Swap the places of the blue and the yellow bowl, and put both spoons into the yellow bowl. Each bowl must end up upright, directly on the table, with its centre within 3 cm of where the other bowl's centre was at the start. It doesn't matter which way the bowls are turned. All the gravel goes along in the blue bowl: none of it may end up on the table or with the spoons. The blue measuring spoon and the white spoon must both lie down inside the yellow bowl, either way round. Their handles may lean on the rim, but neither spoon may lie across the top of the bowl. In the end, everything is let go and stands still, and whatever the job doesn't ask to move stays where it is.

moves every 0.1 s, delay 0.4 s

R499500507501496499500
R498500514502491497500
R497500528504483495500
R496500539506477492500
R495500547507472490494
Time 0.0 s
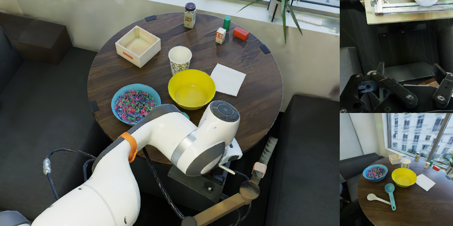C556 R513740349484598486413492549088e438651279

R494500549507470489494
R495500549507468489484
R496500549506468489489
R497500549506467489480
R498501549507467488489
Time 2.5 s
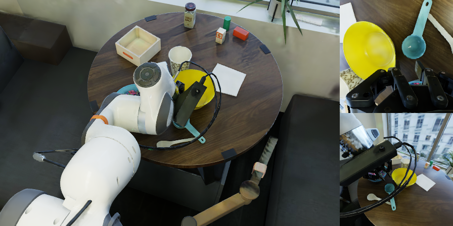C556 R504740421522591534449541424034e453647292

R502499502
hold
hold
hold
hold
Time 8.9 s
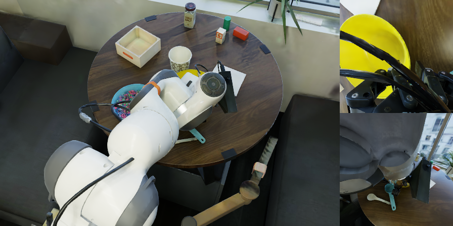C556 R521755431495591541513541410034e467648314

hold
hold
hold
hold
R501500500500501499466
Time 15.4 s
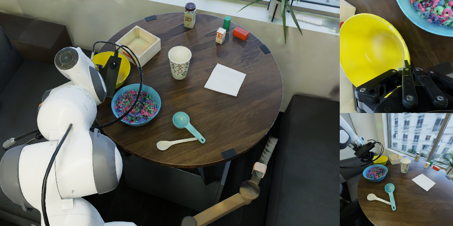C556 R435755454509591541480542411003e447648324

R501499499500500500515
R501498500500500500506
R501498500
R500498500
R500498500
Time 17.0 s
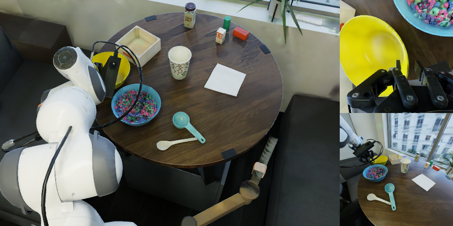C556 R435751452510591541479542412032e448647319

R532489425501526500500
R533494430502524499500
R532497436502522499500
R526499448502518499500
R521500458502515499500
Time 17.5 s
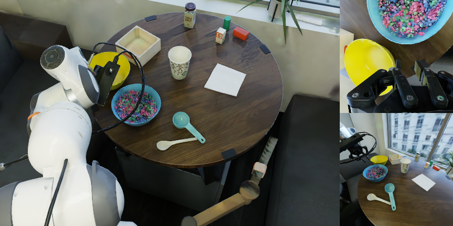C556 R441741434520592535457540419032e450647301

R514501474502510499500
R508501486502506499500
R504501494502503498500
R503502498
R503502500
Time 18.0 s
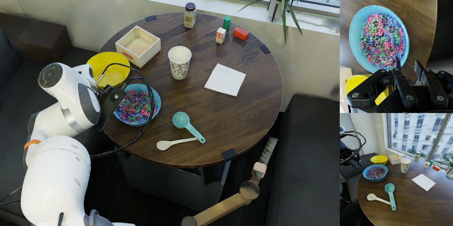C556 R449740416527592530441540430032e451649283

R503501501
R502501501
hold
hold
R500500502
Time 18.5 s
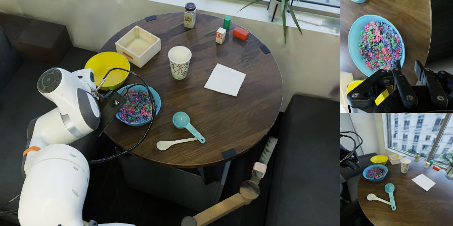C556 R450740413528591530438541433032e450650280

R499500502
R499500502
R499500502
hold
hold
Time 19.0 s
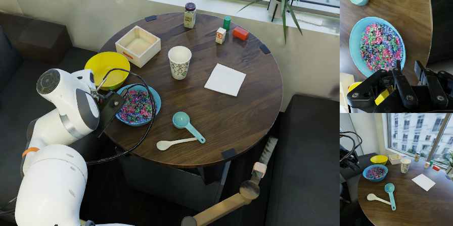C556 R451740413530591530439542433032e449650280

hold
hold
R503508503
R505516505
R507523507
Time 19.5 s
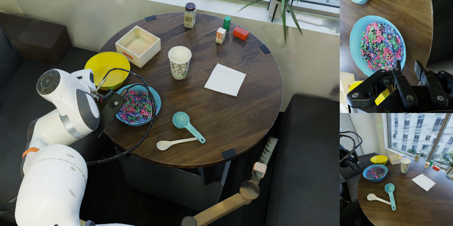C556 R451740414529590531439543434032e449650280

R507526509
R506524510
R505521510
R504515508
R503512507
R503511506
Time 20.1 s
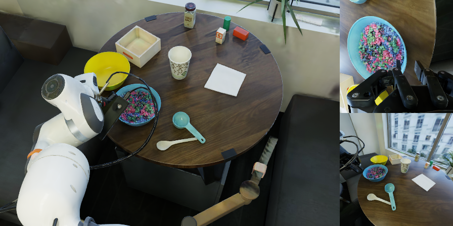C556 R453746415530590532439544434032e448650282

R503511506
R503512506
R503512506
R503510506
R502507505
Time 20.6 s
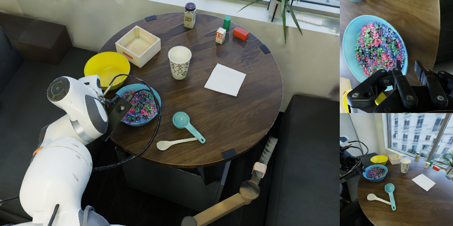C556 R454750416530590532439543433032e448648286

R502505504
R501503504
R501503504
R501503504
R501502504
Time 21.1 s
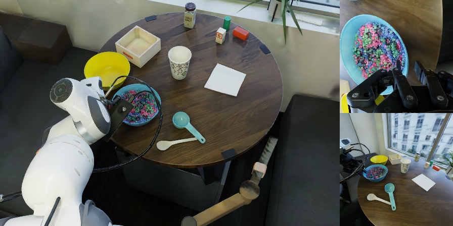C556 R455753417529590532439543433032e448648289

R500501503
R500500503
R499499503
R499498503
R499498502
hold
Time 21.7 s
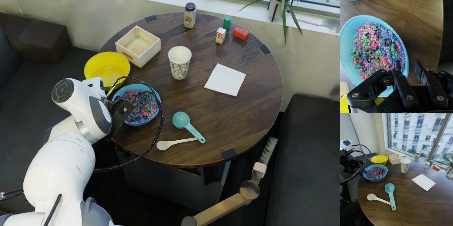C556 R455754417529590531439543433032e448648290

hold
hold
R499500498
R499500498
R499500498
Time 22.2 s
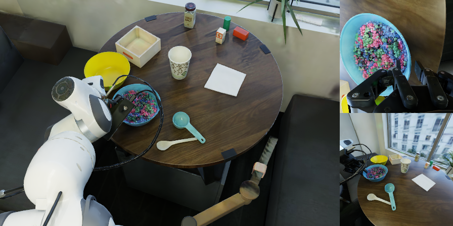C556 R455753419529590531439543434032e448647291

R500500498
R500500498
R501500498
R501500498499500500468
R501500498499500500468
R500500498499500500470
R500500499500500500481
R500500499500500500490
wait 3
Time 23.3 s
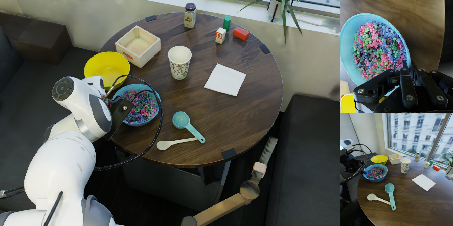C556 R455753418529591531439542433006e448647291

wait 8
R500490500500501500496
R501481499500503500496
R508470498500506500496
R514459499501509500496
R523456501501511500496
R531457502502513500496
R538464504502514501496
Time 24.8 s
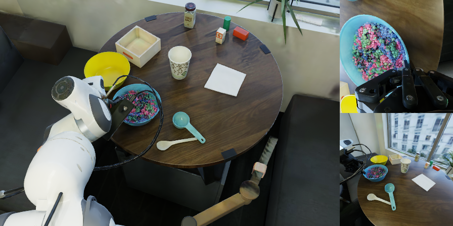C556 R456753418530591530438542434004e448648290

R543470506501514501496
R544476511501514501496
R544480515501514500496
R543485521500514500496
R543489526500514500496
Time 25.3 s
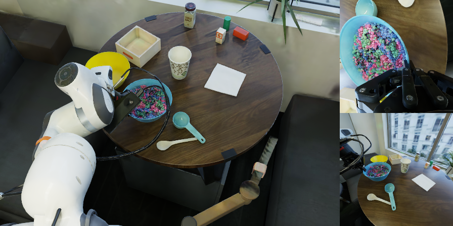C556 R465741417534591526429542443004e448649286

R542494532500514499496
R542497536500514499496
R540500541499514498496
R540502544499514498496
R537506547499514498496
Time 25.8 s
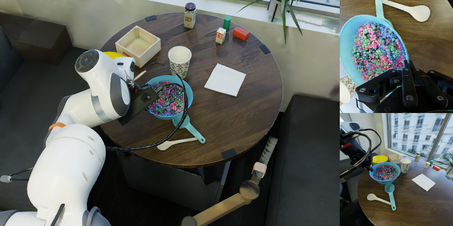C556 R480736419536591521420542456004e448648290

R535509548499514497496
R530515547499514497496
R526517544499513497496
R521514536499511497496
R517514529499509497496
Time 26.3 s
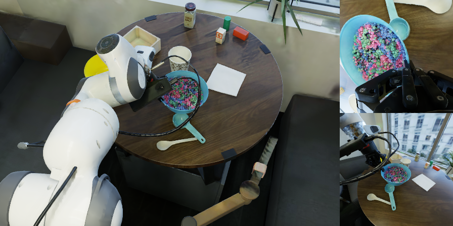C556 R492738430537592515414540470004e450646306

R514513522500508497496
R513512518500507497496
R512510515500506497496
R511507513500505497496
R510505512500504497496
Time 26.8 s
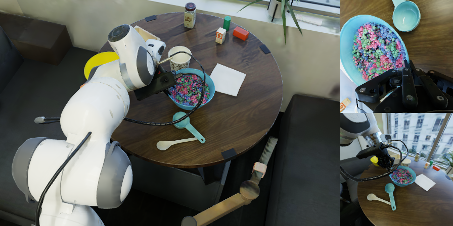C556 R497746440539592508410540481004e453648323

R509505510500503497496
R508505509500502497496
R508505508500502497496
R508504508501502497496
R507502508501501497496
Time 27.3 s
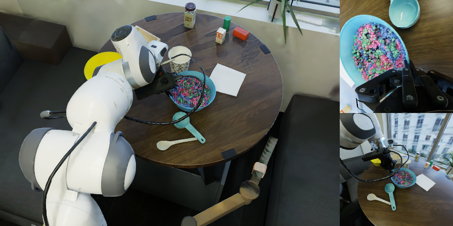C556 R499751443539592506409540486004e454649328

R507502508
R506502508
R506502508
R506502508
R506502508
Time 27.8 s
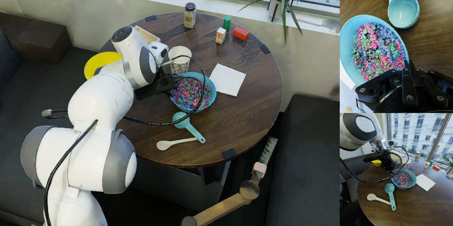C556 R499753443540592505409540488004e454650330

R505501508
R504500507
R502500505
R500500503
hold
hold
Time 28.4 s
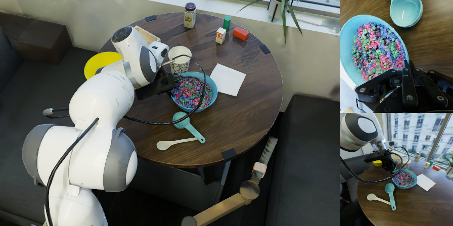C556 R501753444542591505410542488004e455650331

hold
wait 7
R500499499500500500528
R500499499500500500528
R500499498500500500527
R499501497500500500517
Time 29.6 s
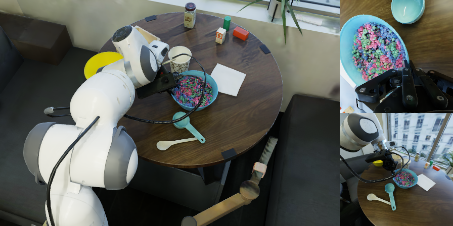C556 R501753445542591505410542488004e455651332

R499502497499500500508
R499503497
R499503497
R499503497
R500503497
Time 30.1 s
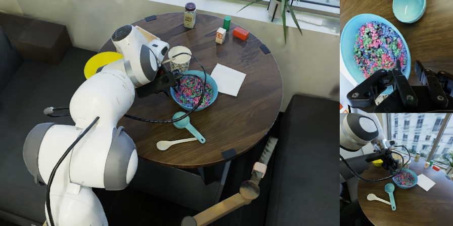C556 R501752446542590506410543488032e455651332

R500503497
R500502498
hold
R496491499
R491481499
R481475501
R471472503
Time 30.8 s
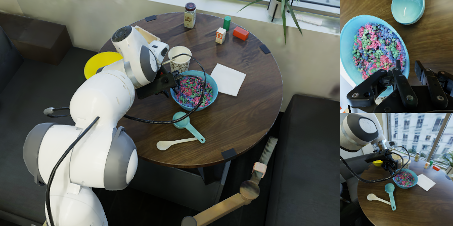C556 R501753445542591505410542488032e454650331

R454474510
R439478515
R428483519
R423486522500502503500
R423489524499502503500
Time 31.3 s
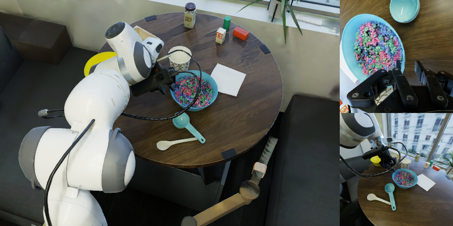C556 R496748445543590506411544487032e453650330

R424492526499503503500
R425495528498503503500
R424496530498503503500
R423498531498503503500
R423498531498502503500
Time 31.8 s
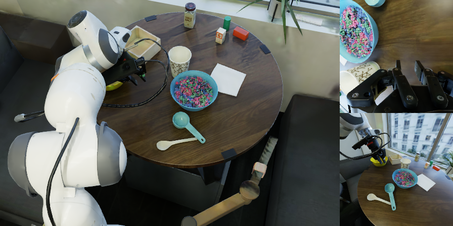C556 R470741451544590507411545487032e448650331

R422500530498502503500
R422501530497502503500e481529549
R428504528497503503500e481531549
R436506528497503503500
R453511526498503502500
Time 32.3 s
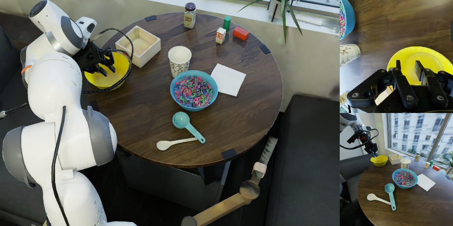C556 R442738459544589508412545487032e442654340

R466514523498502501500
R480512517
R489508512
R500500500500500500500
hold
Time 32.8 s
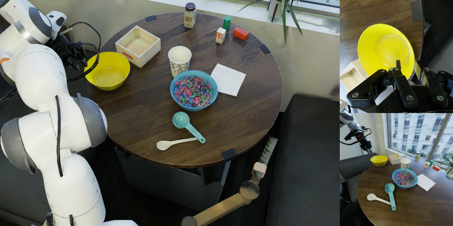C556 R417740466543590507411543488032e436661351

R504498498
R504498498
R509498497500494500500
R513499496499488500500
R518500493499480501500
R522501490499475501500
R525501485499472501500
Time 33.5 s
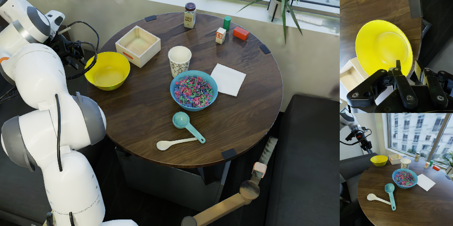C556 R418739467544590507411544488032e435662352

R524501480499471501500
R521502476499470501500
R519502473499470501500
R516504471499470501500
R514504470499470501500
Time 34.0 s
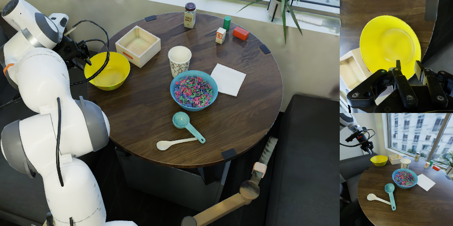C556 R423740467541590516416544468032e439657346

R511506470499470502500
R508508470499470502500
R506511473499471503500
R504514476499471503500
R504517485499475503500
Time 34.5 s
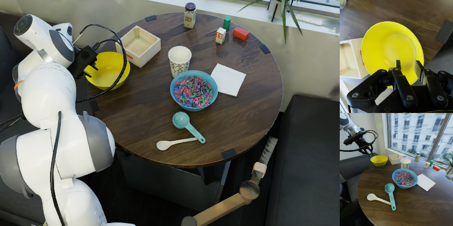C556 R429741459533590529435544438032e443650331

R504517492500480502500
R504516499500485502500
R502510501500490502500
R501508504500493503500
R500507506501496503500
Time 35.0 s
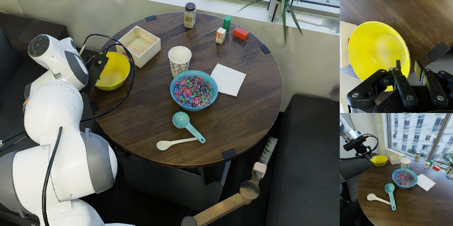C556 R431747452522591536459542419032e445648322

R500508508501497503500
R501509509501498503500
R502510510501498502500
R502510510
R502507509
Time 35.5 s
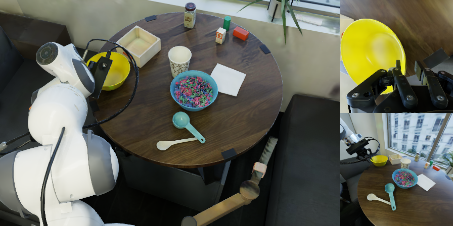C556 R432751452519591538465542417032e446648322

R502504509
R502502508
R502500508
R502500508
R502500508
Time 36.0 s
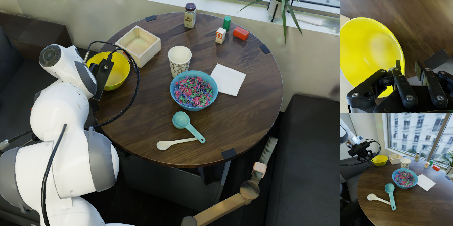C556 R432754452518591537464541416032e446648324

R502500507
R501501505
R499500503
R498500502
R498499501
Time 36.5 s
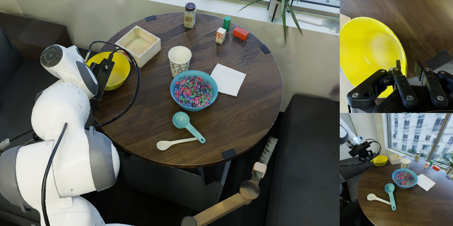C556 R432754453517591538464542417032e446648324

R498498501
R499498502
R500499501
hold
hold
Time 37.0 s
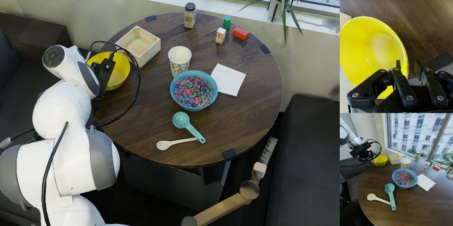C556 R432754454517591539465542416032e446648325

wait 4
R500500500499500500468
R500500499499500500468
R500500499499500500471
R500500499499500500481
R500500499499501500491
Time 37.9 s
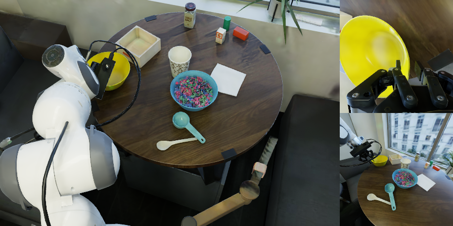C556 R432754455517590539465543416030e446648325

hold
hold
hold
hold
hold
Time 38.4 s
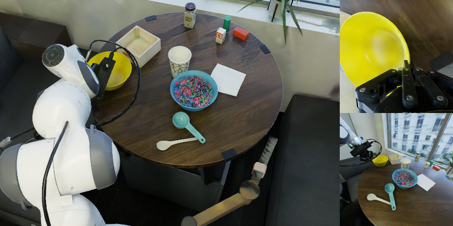C556 R432754455517591539466542416003e446648325

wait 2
R500493498500502500497
R501485496500504500497
R508479485500511500497
R515475475501517500497
R524476460502524500497
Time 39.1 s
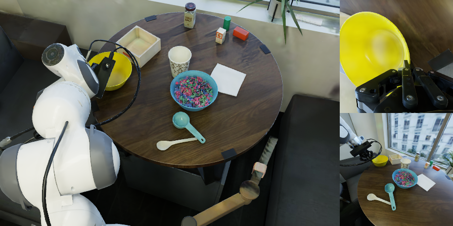C556 R432754455517591538465542416003e446648325

R530478449503528500497
R534486440503531500497
R538491435503532499497
R537497438504531498497
R536502442504529498497
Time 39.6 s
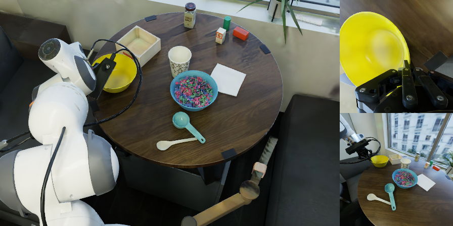C556 R436750449523592533451540422003e446648320

R530508454504524497497
R525512464504520497497
R517513477504514497497
R513512487504508497497
R510506493504504497497
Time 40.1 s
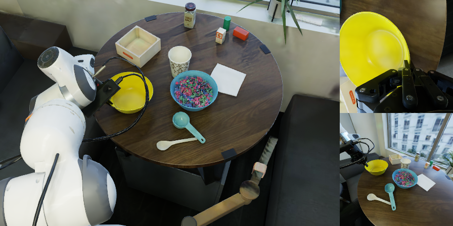C556 R446749430532592521426538445003e446646307

R508504495504502497497
R508503496504502498497
R508503496504502498497
R507503496503501498497
R507503496503501498497
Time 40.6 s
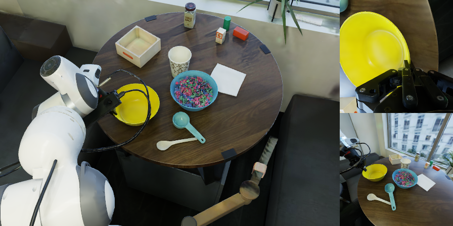C556 R450753424536592517419539456003e446646304

R506502497503501499497
R504501498
R502500498
hold
hold
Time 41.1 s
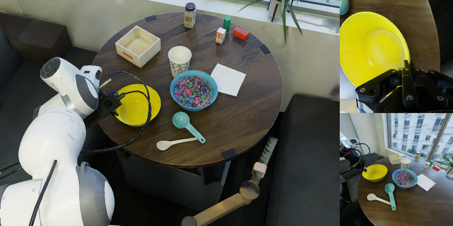C556 R451754423537591517419541457003e446646304

hold
hold
hold
hold
hold
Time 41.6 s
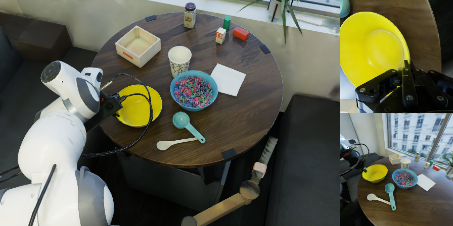C556 R452754422537591519419542458003e445646302

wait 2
R499500502500500500529
R499500502500500500529
R499500502500500500527
R499500502500499500518
R499499502500499500508
R499499502
R499499502
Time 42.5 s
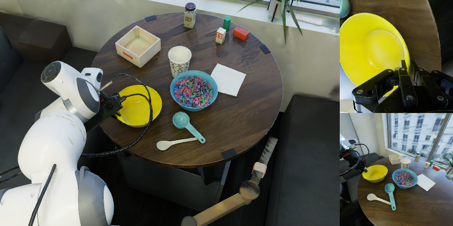C556 R452754422537591519419542459023e445646302

R499499502
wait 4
R496490499
R492480497
R493473493501506500500
R497468487502512501500
R508469481504520504500
R518472476506526505500
R528478474508530506500
